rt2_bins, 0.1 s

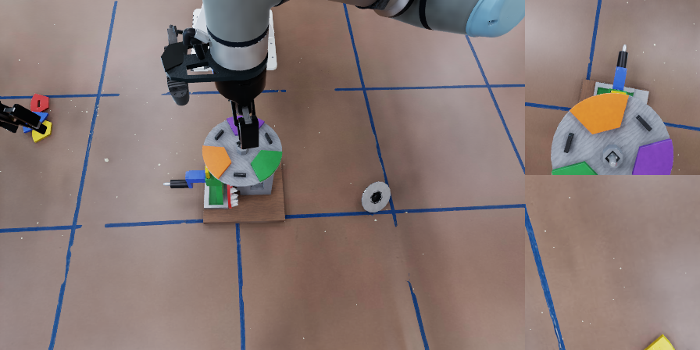R 368 -510 82, -8 25 -96, -25 -94 -23, 86. L 527 5 302, 0 1 -100, -99 -13 0, 87. Camera 863 -5 804, -43 7 -90, 7 100 4

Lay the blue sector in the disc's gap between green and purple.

0 120 122 130 120 138 106 3 128 128 128 128 128 128 1
